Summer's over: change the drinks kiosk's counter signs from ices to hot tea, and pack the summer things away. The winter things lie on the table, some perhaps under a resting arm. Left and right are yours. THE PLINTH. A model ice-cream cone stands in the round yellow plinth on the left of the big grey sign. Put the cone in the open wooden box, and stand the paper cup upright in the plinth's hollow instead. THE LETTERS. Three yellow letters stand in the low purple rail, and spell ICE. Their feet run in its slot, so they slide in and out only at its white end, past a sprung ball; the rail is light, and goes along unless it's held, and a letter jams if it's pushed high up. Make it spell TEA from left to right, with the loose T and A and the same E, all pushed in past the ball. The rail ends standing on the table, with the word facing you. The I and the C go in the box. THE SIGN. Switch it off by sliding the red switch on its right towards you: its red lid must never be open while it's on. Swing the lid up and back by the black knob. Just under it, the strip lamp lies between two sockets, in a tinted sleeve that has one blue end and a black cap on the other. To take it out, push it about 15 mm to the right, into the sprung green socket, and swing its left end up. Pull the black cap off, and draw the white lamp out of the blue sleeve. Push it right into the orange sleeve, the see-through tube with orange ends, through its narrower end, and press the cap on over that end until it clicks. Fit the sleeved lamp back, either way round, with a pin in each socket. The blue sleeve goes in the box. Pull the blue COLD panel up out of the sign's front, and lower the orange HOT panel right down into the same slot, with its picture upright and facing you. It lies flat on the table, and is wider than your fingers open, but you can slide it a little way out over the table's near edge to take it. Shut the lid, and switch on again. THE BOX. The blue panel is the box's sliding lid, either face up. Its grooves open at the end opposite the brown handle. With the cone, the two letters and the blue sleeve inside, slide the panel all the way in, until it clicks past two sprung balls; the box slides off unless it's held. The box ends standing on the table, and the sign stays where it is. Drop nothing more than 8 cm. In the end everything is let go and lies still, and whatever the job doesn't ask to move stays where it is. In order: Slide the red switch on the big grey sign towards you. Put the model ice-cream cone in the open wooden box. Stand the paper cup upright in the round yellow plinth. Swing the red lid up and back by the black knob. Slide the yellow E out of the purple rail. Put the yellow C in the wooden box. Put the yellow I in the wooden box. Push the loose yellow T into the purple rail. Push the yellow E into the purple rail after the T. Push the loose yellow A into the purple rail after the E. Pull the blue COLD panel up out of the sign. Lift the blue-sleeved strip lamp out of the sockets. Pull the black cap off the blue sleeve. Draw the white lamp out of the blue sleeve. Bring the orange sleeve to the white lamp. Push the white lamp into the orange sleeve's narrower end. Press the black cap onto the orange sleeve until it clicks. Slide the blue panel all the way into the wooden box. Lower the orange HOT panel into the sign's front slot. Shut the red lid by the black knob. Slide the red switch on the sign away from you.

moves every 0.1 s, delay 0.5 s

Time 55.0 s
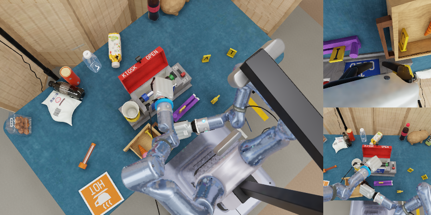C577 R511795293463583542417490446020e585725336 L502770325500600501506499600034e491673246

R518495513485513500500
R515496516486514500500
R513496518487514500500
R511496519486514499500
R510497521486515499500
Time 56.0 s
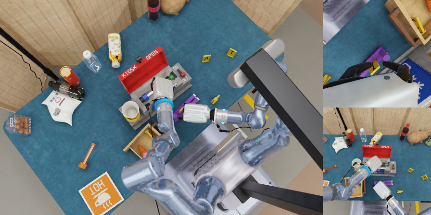C577 R530791304475597506403474501023e610732340 L502770325500600501506499600034e491673246

R503503516491510499500 L515517481
R502503513492509499500 L520524474499500501500
R501501509495506500500 L510515483
R502502508495506500500 L508518485
R502504510493508500500 L508524484
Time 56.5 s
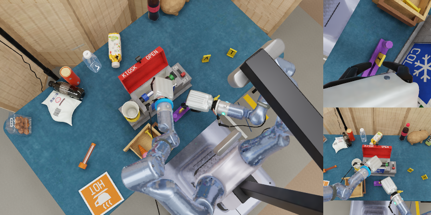C577 R533791315474596488408479532023e617730341 L502770325500600501506499600034e491673246

R502505512491510500500 L513532477498501500500
R502503509494506500500 L508520485
R502504507495505500500 L504520490
R502505507495506500500 L501523493
R502505506495507499500 L501525492499500499500
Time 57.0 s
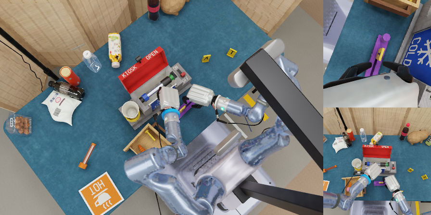C577 R534793320472594479413485547023e619730341 L509779316499600502506498600034e491680252

R501503504496506500500 L501519494
R500502503496504500500 L500516495
R500503503497503500500 L501513495
R500502503 L500508497
R501503502497504500500 L500504498
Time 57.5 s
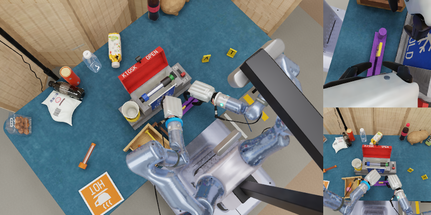C577 R535795324469591473419491558023e621730341 L513790310500600501507499600034e491692257

R502505502495506500500 L499502499
R502506503494506501500 L499502499
R502507504495506501500 L499502499
R502507503495506500500 L499502498
R501504501496504500500 L499501498
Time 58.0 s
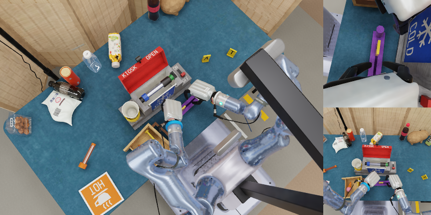C577 R535796325468590470423494564023e621731340 L513796309500600501507499600034e490699258

L499501498
L500501499
hold
L499501499
hold
